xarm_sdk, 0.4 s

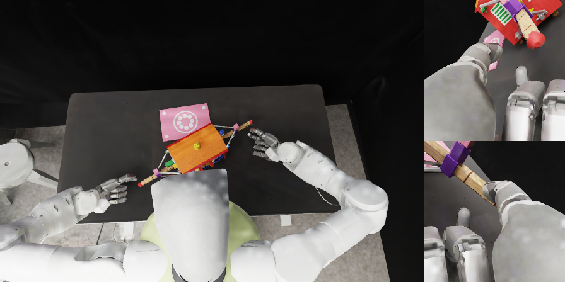R 483 -210 95, 55 83 1, 10 -8 99, 30, tips -42 -73 200, -38 -109 198, -20 -74 103, 1 -77 96, 20 -84 87. L 306 263 95, 30 -95 1, 1 0 -100, 29, tips -46 73 199, -43 111 199, -20 74 102, 0 76 96, 18 82 86. Camera 58 -20 1217, 33 -2 -94, -3 -100 1
right.set_servo_cartesian([483.1, -209.9, 95.4, 89.4, -7.0, 146.7])
right.set_gripper_position(265)
right.move_thumb(-41.9, -73.2, 199.9)
right.move_index(-38.1, -108.8, 198.0)
right.move_middle(-19.8, -74.3, 102.7)
right.move_ring(0.9, -77.1, 96.3)
right.move_little(20.2, -84.1, 86.8)
left.set_servo_cartesian([306.3, 262.6, 94.8, -89.7, 0.2, -162.6])
left.set_gripper_position(264)
left.move_thumb(-45.6, 73.5, 199.2)
left.move_index(-42.9, 110.9, 198.9)
left.move_middle(-19.7, 73.8, 101.5)
left.move_ring(0.2, 75.7, 96.3)
left.move_little(17.6, 81.8, 86.1)

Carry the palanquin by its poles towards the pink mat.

right.set_servo_cartesian([489.3, -215.9, 95.6, 89.7, -4.5, 147.5])
right.set_gripper_position(285)
right.move_thumb(-41.8, -73.4, 199.8)
right.move_index(-38.1, -108.7, 198.0)
right.move_middle(-19.7, -74.1, 102.8)
left.set_servo_cartesian([306.4, 262.7, 94.8, -89.8, 0.1, -162.5])
left.set_gripper_position(283)
left.move_thumb(-45.6, 73.5, 199.1)
left.move_index(-42.8, 110.5, 198.8)
left.move_middle(-19.6, 73.7, 101.6)
